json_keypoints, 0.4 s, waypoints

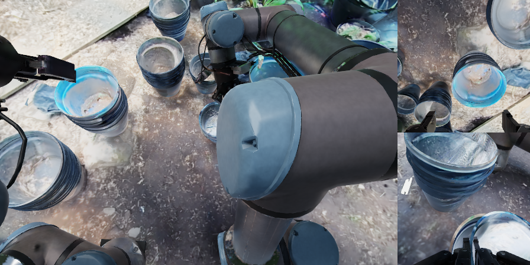R 418 -154 122, -61 -15 -78, -50 84 23, 6. L 376 246 442, 44 -6 -90, 16 99 1, 87. Camera 79 -12 789, 38 -3 -92, -12 -99 -2
{"right": {"points": [491.1, -135.6, 215.1, 424.6, -164.7, 118.6, 411.5, -142.7, 124.6]}, "left": {"points": [323.4, 253.8, 549.5, 385.0, 299.1, 442.6, 367.4, 193.5, 441.4]}}

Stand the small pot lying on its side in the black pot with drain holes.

{"right": {"points": [490.5, -135.8, 205.7, 427.7, -171.2, 107.6, 407.1, -136.6, 117.0]}}
